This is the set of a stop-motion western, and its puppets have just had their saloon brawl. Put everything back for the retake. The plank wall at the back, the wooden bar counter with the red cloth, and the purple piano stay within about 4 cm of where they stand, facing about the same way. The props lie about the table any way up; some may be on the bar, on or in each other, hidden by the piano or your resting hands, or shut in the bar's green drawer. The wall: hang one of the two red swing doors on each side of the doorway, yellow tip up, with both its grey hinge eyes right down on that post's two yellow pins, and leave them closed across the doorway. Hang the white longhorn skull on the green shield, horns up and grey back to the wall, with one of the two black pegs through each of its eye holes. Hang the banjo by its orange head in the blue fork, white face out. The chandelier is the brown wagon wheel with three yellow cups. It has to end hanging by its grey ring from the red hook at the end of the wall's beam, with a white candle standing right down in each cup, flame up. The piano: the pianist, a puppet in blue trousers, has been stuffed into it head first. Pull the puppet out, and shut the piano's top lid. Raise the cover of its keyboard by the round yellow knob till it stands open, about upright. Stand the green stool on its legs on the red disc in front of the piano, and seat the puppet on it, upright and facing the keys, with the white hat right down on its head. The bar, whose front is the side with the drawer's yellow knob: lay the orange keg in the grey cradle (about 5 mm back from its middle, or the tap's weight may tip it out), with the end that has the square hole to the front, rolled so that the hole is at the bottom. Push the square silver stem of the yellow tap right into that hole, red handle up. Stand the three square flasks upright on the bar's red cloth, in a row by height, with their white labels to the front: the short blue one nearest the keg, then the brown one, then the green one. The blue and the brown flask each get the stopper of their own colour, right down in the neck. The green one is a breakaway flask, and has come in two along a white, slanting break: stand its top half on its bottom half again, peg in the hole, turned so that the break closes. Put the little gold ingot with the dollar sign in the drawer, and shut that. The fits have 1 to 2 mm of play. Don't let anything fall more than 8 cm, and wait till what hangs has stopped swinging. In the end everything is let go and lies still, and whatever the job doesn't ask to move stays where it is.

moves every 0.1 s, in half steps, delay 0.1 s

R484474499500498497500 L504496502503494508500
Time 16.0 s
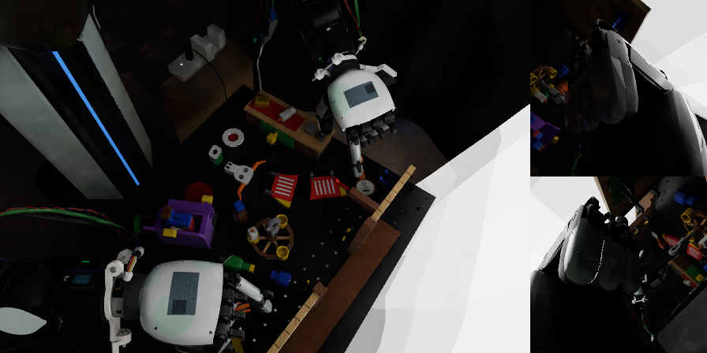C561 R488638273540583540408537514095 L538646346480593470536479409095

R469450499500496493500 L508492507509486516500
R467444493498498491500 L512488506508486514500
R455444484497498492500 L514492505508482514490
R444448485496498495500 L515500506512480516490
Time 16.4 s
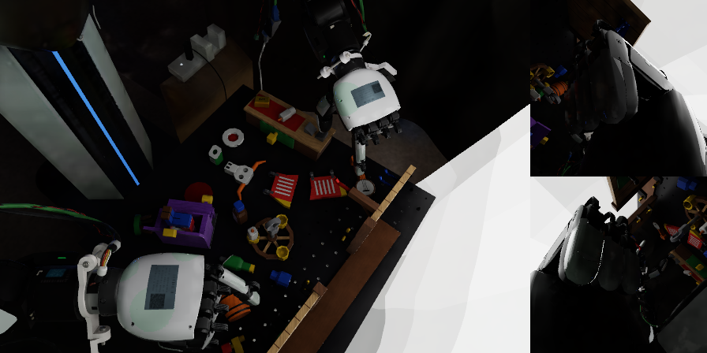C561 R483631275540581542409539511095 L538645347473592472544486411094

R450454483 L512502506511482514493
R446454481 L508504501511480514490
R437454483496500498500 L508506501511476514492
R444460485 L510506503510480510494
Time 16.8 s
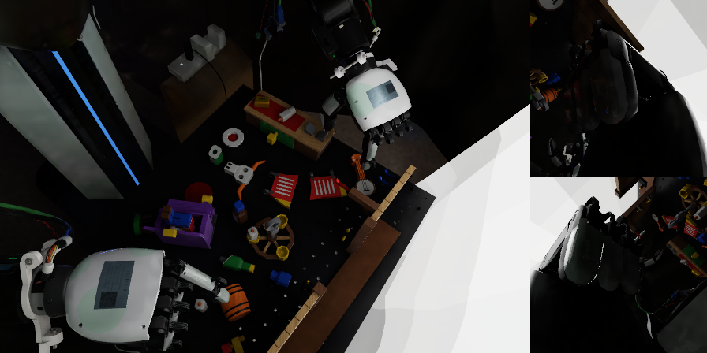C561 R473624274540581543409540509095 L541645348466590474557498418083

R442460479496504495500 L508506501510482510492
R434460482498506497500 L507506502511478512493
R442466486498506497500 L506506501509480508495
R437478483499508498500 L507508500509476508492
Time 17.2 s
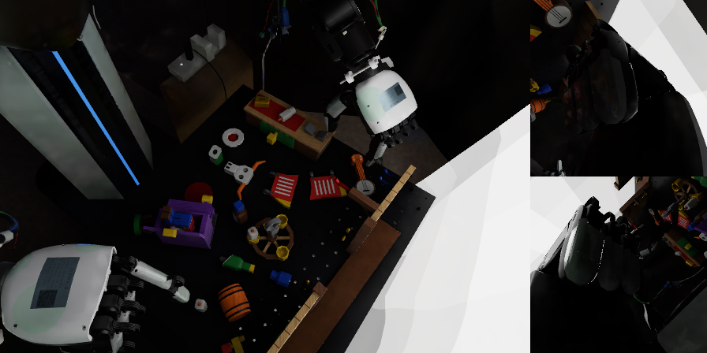C561 R462618273540582542409540510095 L542647350463590475568508427075

R429494486502508506500 L508508501510472510493
R448498487499506506500 L506506501508480504500
R478492487 L506508501508478504493
R494494495 L507510502509470506494
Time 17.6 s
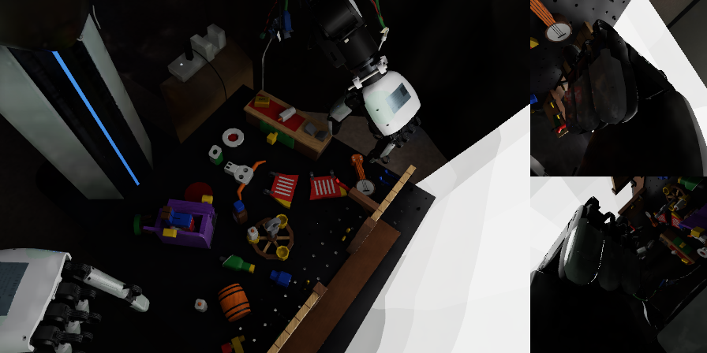C561 R452617270540582541408537514095 L544648351463589474578515440068

L508512504511462504489
L507514502510462500492
L506516501509464498489
L504518502508466497493
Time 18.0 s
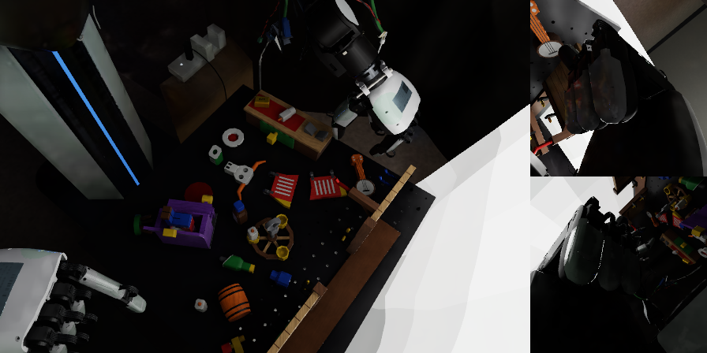C561 R451616271540582540408538514095 L546650352468590469591519462056

L505518504508466494489
L504520505508468491492
L502520503507470490491
L501520502506470488494
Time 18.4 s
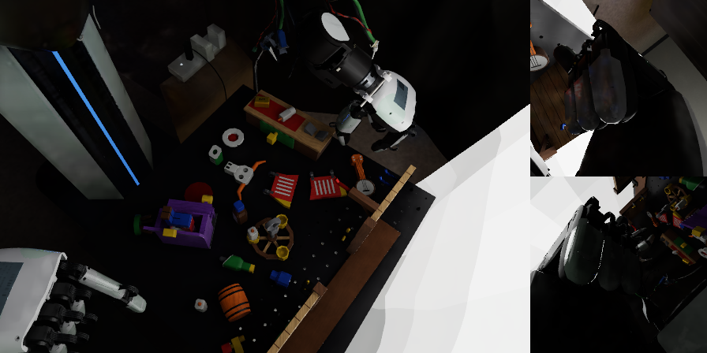C561 R451616271540582540408538514095 L548652353481592465598515486045

L501522502505474486500
L501522502505478486500
L497516500504486492500
L497516500505490494500
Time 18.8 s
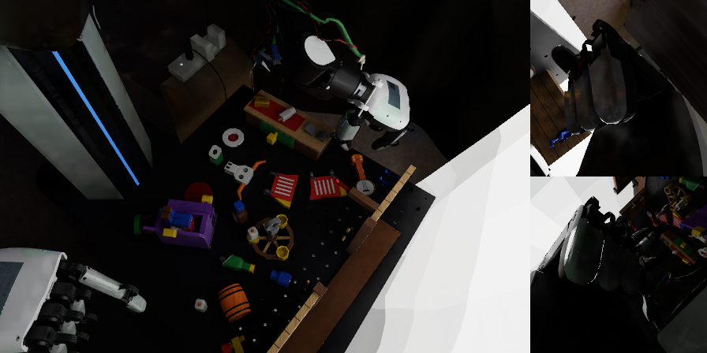C561 R451616271540582540408538514095 L549655354495593465600507503041

L500516497504490492500
L500520500504488492500
L499520498502490493500
L499512498502496496500
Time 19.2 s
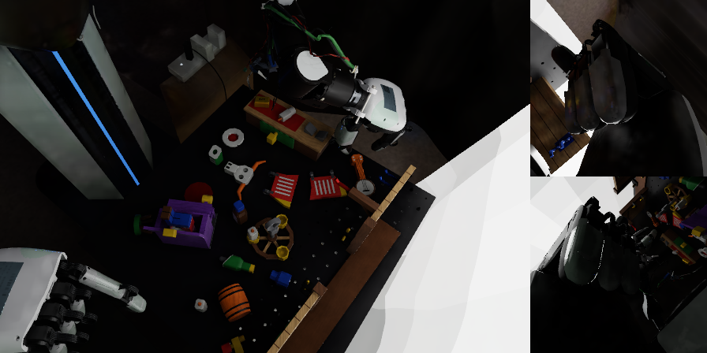C561 R451616271540582540408538514095 L550658354502594466599502510041

L499506498
hold
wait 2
L499514498
L496522495
